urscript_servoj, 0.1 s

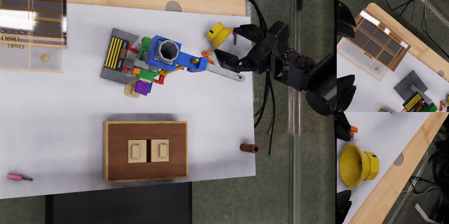R joints 95 -117 -66 -94 -75 11 10, 540 -228 54, 50 51 -70, 71 -70 0, 82. L joints -118 67 -98 -99 36 68 -76, 480 359 326, 15 -32 -94, -82 -57 7, 65. Camera 292 202 876, 4 -30 -95, -1 -95 30
servoj([1.6606, -2.0468, -1.1601, -1.6355, -1.3043, 0.1953, 0.1682]) # right
rq_move(0) # right
servoj([-2.0680, 1.1757, -1.7168, -1.7210, 0.6210, 1.1812, -1.3235]) # left
rq_move(53) # left

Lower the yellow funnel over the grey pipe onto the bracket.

servoj([1.6720, -2.0665, -1.1615, -1.6139, -1.3076, 0.1838, 0.1659]) # right
rq_move(1) # right
rq_move(54) # left
